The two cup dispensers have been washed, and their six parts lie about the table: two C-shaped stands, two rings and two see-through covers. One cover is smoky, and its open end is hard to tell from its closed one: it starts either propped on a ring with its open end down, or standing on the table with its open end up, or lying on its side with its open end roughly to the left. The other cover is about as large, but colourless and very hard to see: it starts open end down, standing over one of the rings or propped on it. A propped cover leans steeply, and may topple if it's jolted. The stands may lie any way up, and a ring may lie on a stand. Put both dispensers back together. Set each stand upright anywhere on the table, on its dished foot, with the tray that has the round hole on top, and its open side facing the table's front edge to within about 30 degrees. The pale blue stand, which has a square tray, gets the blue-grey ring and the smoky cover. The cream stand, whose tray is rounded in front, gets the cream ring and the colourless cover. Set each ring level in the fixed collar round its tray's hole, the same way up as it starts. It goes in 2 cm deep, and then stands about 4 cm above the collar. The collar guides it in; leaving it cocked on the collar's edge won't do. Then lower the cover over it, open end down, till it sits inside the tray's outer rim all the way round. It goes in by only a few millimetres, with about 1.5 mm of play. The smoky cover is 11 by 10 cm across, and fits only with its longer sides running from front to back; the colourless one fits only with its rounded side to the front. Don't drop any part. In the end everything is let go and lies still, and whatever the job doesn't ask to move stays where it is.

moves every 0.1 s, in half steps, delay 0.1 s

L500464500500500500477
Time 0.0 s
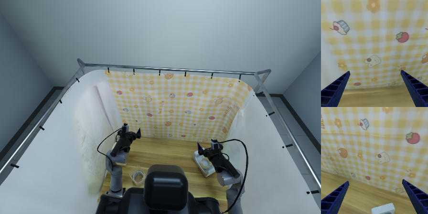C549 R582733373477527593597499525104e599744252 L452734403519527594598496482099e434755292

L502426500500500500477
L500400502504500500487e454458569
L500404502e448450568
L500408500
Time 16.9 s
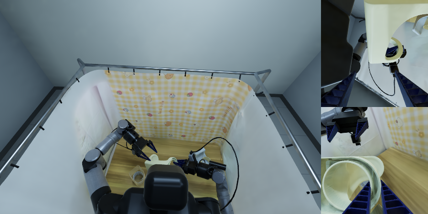C549 R526748343412522541547541578019e593748253 L491730344574532441550532581080e413703327

L464482534532508502500
R494504506486508503490 L462476537538508502500
R487506511472514506490 L464476536536508500500
R483506509468514506490 L464480534536508502500
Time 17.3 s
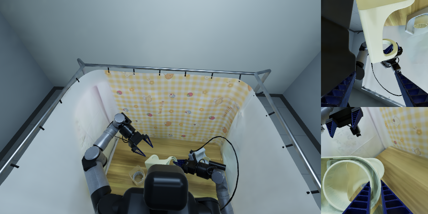C549 R525749344414525544550550570019e594748253 L483726351570546446556511582080e414696328

R483504511468514508490 L466480534536508502500e502452502
R483504511468516508490 L464476532536510502500e500450500
R485504511468516506490 L462482533536508504500
R483504511470514506490 L464484536536508502500
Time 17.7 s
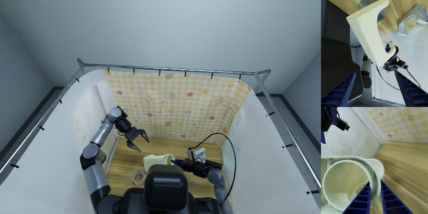C549 R522751346418531548554569549019e594748256 L476723357566560455562490578080e415688328

R483504513470514506490 L464486536536508502500
R483504511468514506490 L465496540536508504500
R485504511468514506490 L461510547536506506500
R487504511470514506490 L463524551533504508500
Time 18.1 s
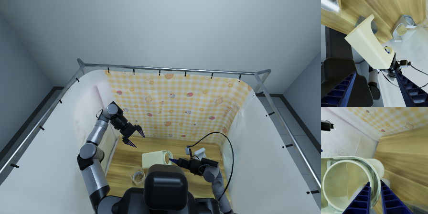C549 R519752349422540548554582520019e594748262 L468723367561573471568470567080e414683327

R491504511474514504490 L463534551531502510500e494482494
R493502509482510501490 L474528536520502507500e494484494
R497502508484510499490 L472534532519500509500
R501504510480512497490 L471542542525500510500
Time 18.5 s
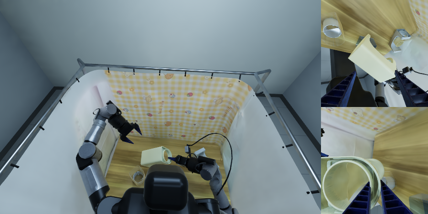C549 R518753351426547548554584501019e594748268 L462730376557581484571462560080e413682327

R501502508482510497490 L470540538521502511500
R503500510482512497490 L472542536521502509500
R505502512480514495490 L471550542523502511500
R505500512482512495490 L468550536521502513500
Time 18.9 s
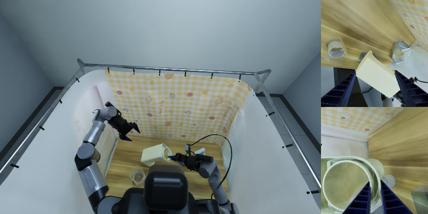C549 R519754352431555547555582485019e594747273 L457739383551586496574458553080e411683326

R505500510482512495490 L474552530517504513500
R509502511482512493490 L474558526515504515500
R507502514482512493490 L474564526515504517500
R505502510490508497490 L485538513509504509500
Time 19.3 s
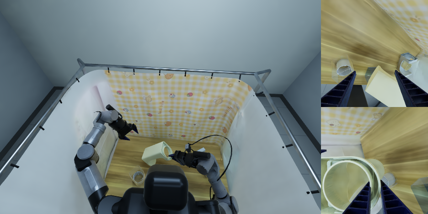C549 R520754354437564544556577468019e595745281 L452750390542591506580460545080e409685325

R505500510490508497490 L487542509507504512500
R509504509482512495490 L483558513509504517500
R509502513482514493490 L483572509507506520500
R505500510490508495490 L490544505505504512500
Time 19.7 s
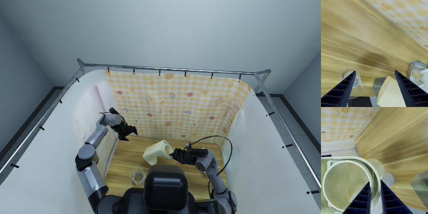C549 R521755355443571541555571455019e594743287 L448761393532594510585467540080e409688325

R505500510490506497490 L488544505505504512500
R509504509482512497490 L481558511507504518500
R509502511480514495490e514464537 L481574509507506520500
R505500508490508497490e522466525 L490544505505504512500
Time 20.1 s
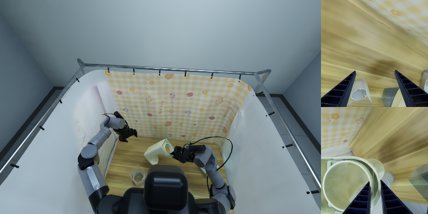C549 R522755357447576536552563443019e594740293 L446772395522596515590474535080e411691326

R505502510492508495490 L488544503503504512500
R503504510484512495490 L483558511507504518500
R503502514482516493490 L481572509507506520500
R501502510490510497490e512468523 L488544505503504512500
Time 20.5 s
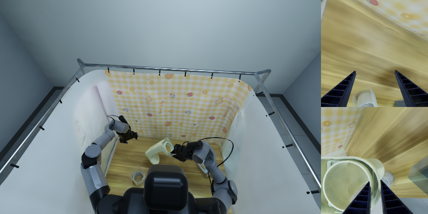C549 R523756358453582532549555432019e595733300 L443784397511598518594484531080e413694328

R497504512488514495490e512462527 L496514500
R497512516479524489490
R487512519481528487490
R481514517483530489490
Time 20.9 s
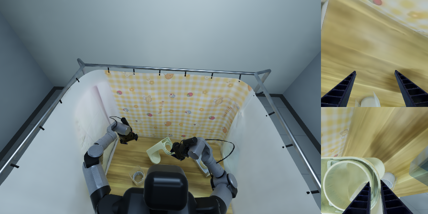C549 R521758361464589528538541417019e593727307 L442785397510598518594484531080e414696328

R479514515483530489490e479458547
R479516517483530487490e479450549
R483516521483530485490
R481516517483530487490
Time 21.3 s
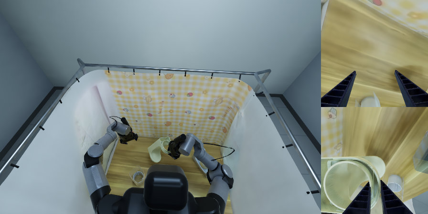C549 R516762364477595522520527406019e586720316 L442785397510598518594485531080e414695328

R481514517483530487490e457462541
R481514519483530487490e458454539
R483514521483532487490
R483516517483532487490
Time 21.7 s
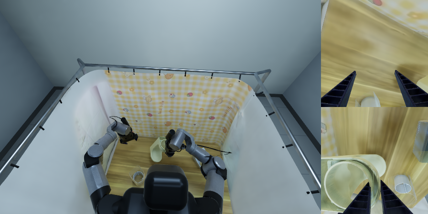C549 R513765366488598514502514401019e576715323 L442785397510598518594485531080e414695328

R483520519483532485490
R481522519483532487490e442458526
R489526515489522491490e467462518
R501524514495510492490
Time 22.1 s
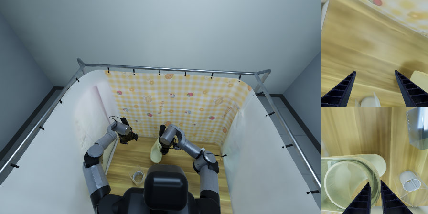C549 R508770369497600504482503402019e565711327 L442785397510598518594485531080e414695328

R502522506496506494490
R498516504498506496490
R500514506e498484504
R500514506500504498490e500480506
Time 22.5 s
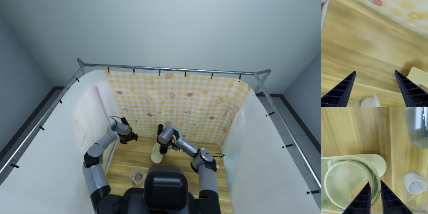C549 R507774369499600501479501402019e563709328 L442785397510598518594485531080e414695328

R507512508500506496490
R502512506498506496490
R500510504
R502504504
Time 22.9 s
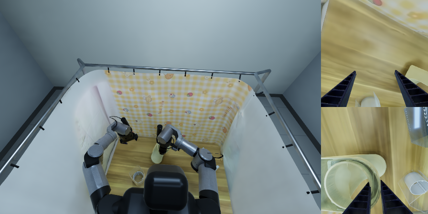C549 R507775370500600500476500403019e562708329 L442785397510598518594485531080e414695328

R504504504
R504504504
R506504504
R506504504
